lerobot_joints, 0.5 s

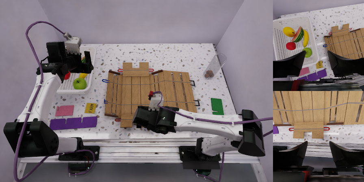R joints 74 81 60 -54 30 72, 130 -51 114, 54 8 -84, 0 -100 -9, 86. L joints 3 79 71 -30 13 6, 389 285 226, 78 -19 -60, -20 -98 6, 87. Camera -118 14 850, 50 0 -87, 0 -100 0
{"right_j1.pos": 74.0, "right_j2.pos": 80.7, "right_j3.pos": 59.6, "right_j4.pos": -54.1, "right_j5.pos": 29.8, "right_j6.pos": 71.6, "right_grip.pos": 99, "left_j1.pos": 2.9, "left_j2.pos": 79.4, "left_j3.pos": 70.8, "left_j4.pos": -29.9, "left_j5.pos": 13.5, "left_j6.pos": 6.2, "left_grip.pos": 100}

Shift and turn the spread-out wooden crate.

{"right_j1.pos": 79.6, "right_j2.pos": 87.7, "right_j3.pos": 62.0, "right_j4.pos": -56.8, "right_j5.pos": 34.1, "right_j6.pos": 76.5, "right_grip.pos": 100, "left_j1.pos": 2.9, "left_j2.pos": 79.4, "left_j3.pos": 70.8, "left_j4.pos": -29.9, "left_j5.pos": 13.5, "left_j6.pos": 6.2, "left_grip.pos": 100}
